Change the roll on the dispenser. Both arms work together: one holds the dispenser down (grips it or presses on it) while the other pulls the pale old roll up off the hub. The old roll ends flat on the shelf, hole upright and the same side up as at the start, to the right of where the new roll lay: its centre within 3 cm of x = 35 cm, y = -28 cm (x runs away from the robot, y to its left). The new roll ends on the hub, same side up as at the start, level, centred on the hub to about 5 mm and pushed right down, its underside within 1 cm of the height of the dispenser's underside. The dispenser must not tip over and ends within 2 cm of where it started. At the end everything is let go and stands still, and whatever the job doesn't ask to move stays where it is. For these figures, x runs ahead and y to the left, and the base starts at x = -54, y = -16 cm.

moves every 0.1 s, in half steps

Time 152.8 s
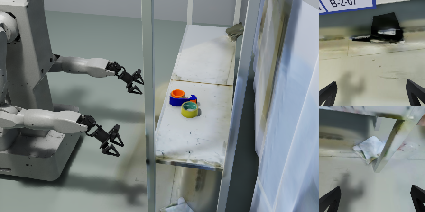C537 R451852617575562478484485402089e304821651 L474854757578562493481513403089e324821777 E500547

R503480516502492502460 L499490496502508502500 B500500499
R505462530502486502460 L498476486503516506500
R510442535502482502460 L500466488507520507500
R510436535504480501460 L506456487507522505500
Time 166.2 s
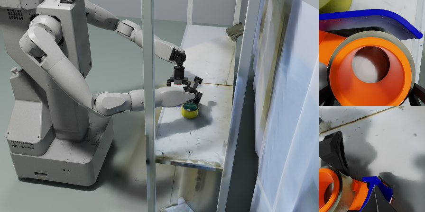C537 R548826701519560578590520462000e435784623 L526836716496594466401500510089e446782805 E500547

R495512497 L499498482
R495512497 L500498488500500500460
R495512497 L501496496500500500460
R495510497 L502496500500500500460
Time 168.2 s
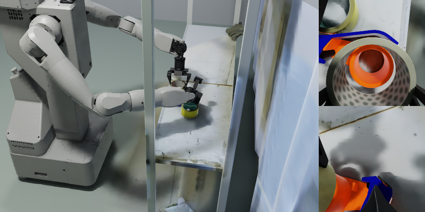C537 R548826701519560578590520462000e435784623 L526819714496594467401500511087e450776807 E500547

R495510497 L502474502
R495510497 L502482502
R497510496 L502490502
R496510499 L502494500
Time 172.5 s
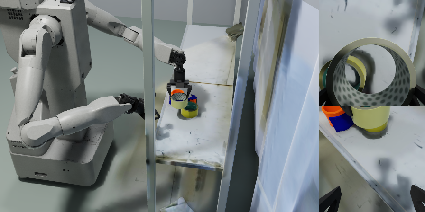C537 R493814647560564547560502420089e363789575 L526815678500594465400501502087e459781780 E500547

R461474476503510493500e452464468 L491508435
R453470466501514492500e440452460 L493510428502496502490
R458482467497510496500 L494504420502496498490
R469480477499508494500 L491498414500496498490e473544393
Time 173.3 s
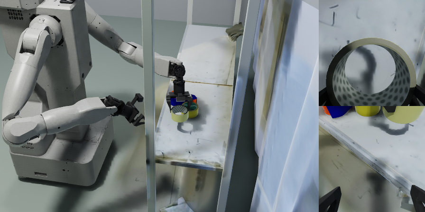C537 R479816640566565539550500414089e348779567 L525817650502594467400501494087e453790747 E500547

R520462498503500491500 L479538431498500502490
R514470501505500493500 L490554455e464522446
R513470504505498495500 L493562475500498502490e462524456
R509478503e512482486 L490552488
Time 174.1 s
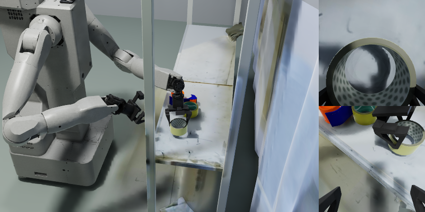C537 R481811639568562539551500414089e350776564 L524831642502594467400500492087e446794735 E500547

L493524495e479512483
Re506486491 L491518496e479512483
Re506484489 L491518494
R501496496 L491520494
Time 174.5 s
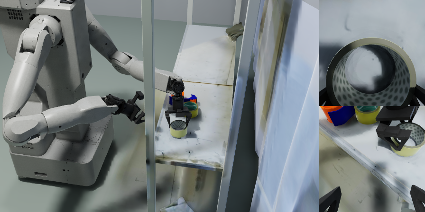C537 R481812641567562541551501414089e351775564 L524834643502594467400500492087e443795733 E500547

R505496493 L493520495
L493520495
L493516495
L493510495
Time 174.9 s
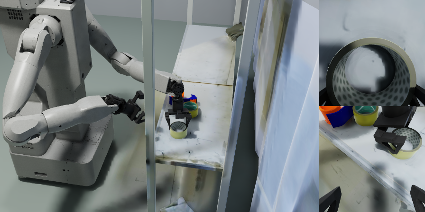C537 R482811640568562540551500414089e351774563 L524836642503594467400500492087e443796732 E500547

L493506495e488506492
L493506497e488506492
L493506495
L495506497
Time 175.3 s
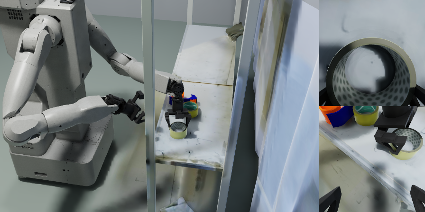C537 R481811640568562540551500414089e351774563 L524836642502594466400499492087e442796731 E500547

hold
hold
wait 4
L498502502500500500514
hold
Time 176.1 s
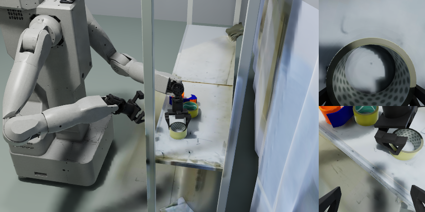C537 R481811640568562540551500414089e351774563 L524836641502594465400499493087e442796731 E500547

hold
hold
L502496500
L504494499
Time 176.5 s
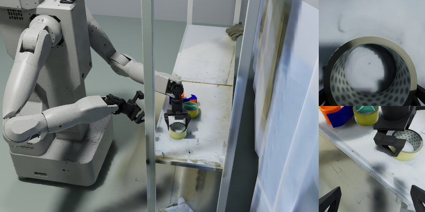C537 R481811640568562540551500414089e351774563 L523837641502594466400499493089e441797732 E500547

L504494499
L504494520
L505492540
L506464546
L506440544
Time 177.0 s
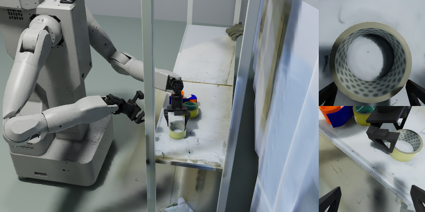C537 R481811640568562540551500414089e351774563 L522833647500594465400498494089e442797736 E500547

L524428555500502498460
L544424565499506496460
L551454572501508496460
L556484575501506496460
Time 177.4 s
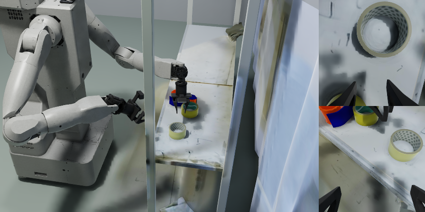C537 R481811640568562540551500414089e351774563 L530821658501594466400501499031e448794745 E500547

L549502570500506500461
L526508544500504502477
L528504542500504502500
L535500551500508500500
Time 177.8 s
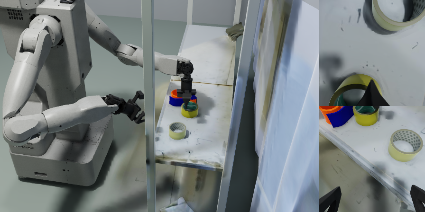C537 R481811640568562540551500414089e351774563 L535824668499594466400500502000e450793750 E500547

L541496558500508500500
L537514550500504500500
L529534539500502500500e513488528
L513544516e505494519
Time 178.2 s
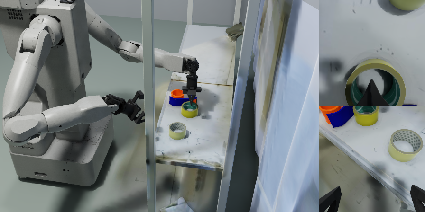C537 R481811640568562540551500414089e351774563 L542827677498594466400500507000e453790754 E500547

L501548506
L501540494
L496540489
L495526474
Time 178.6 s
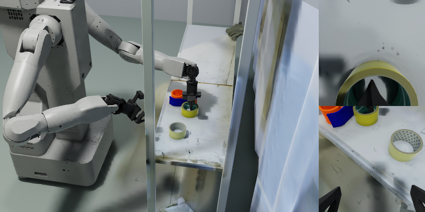C537 R481811640568562540551500414089e351774563 L543835677498594467400500507000e453791754 E500547

L496512466
L497500460e509490482
L499494458e511486482
L503484473
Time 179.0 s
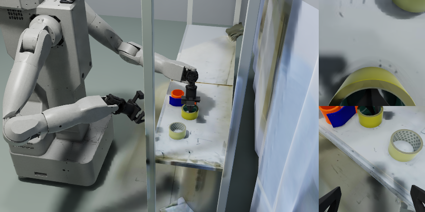C537 R481811640568562540551500414089e351774563 L541838671497594467400499508000e453790751 E500547

L506480487
L503460504
L502438512
L508436533500500498540
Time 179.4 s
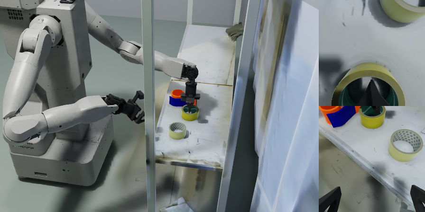C537 R481811640568562540551500414089e351774563 L540830670496594466400499508005e455789752 E500547

L515444550499498496540
L511464553500498498540
L508480545500498500540e511488551
L502492532500498500540e510488543
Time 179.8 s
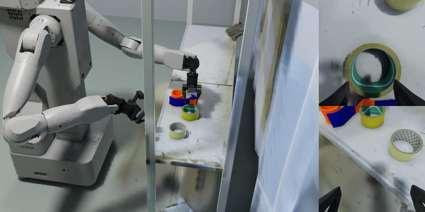C537 R481811640568562540551500414089e351774563 L542822678497594465400500508057e457787759 E500547

L503492528502498500533
L508488521500498500517
L506496513500500500506
L503502508
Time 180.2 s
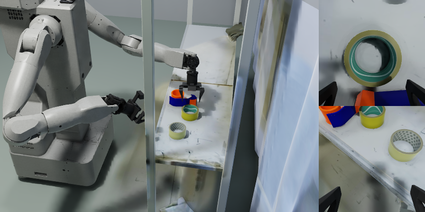C537 R481811640568562540551500414089e351774563 L543823683497594467400500507089e457786764 E500547

L501506508e504494520
L499508508e504494522
L505506515
L508500511
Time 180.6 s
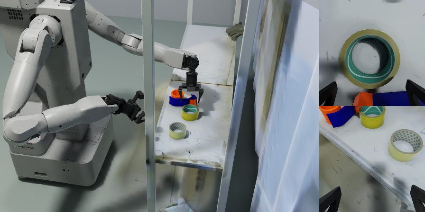C537 R481811640568562540551500414089e351774563 L542824683497594466400499508089e458786766 E500547

L505498505
hold
hold
L502516500500502498500
L502534500500506498500
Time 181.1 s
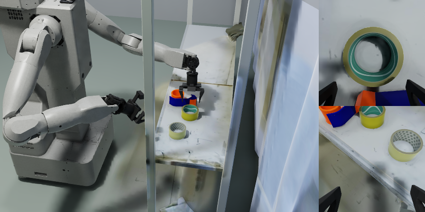C537 R481811640568562540551500414089e351774563 L543825684498594466400501509089e457786766 E500547

L502540500
L498540500
L494530491
L496526487e501500496
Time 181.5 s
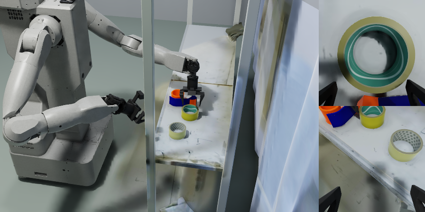C537 R481811640568562540551500414089e351774563 L543832685498594466400501510089e456787765 E500547

L497522482e505496493
L497518484
L503504491
L501498486
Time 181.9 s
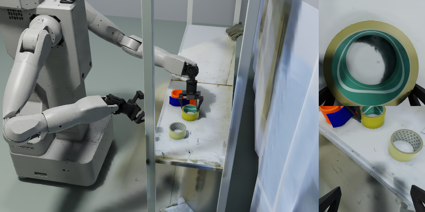C537 R481811640568562540551500414089e351774563 L542836682497594467401500510089e456787764 E500547

L501498484
L501498482
L501496482
L501498484
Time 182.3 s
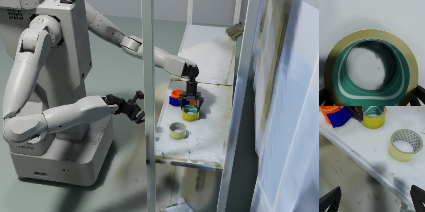C537 R481811640568562540551500414089e351774563 L542836680497594466401500510089e457787762 E500547

L501498482
L500498488
L501498492
hold
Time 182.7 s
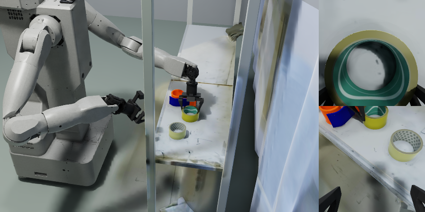C537 R481811640568562540551500414089e351774563 L542836678497594466401500510089e457787761 E500547

hold
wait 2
L500498498500500500460
L500498498500500500460
L500498500500500500460
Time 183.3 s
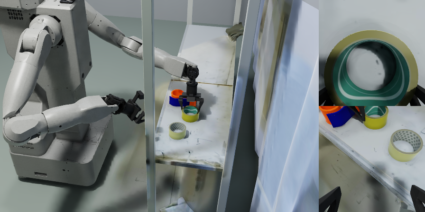C537 R481811640568562540551500414089e351774563 L542836678497594466401500510089e457787761 E500547

L500498500500500500460
L500498500500500500460
L500480500
L500462500
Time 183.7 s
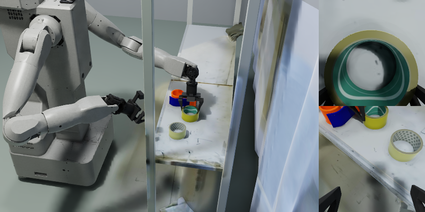C537 R481811640568562540551500414089e351774563 L541835677496594466401499510089e457786761 E500547

L502432500
L508410501
L504402524
L496404543
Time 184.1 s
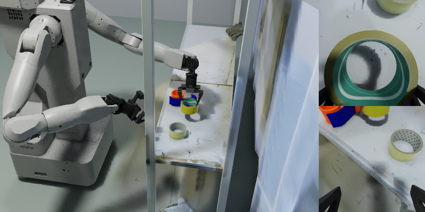C537 R481811640568562540551500414089e351774563 L540819677496594466401499511089e460783765 E500547

L484446568
L480486579e490494591
L472508582e482496595
L480514558
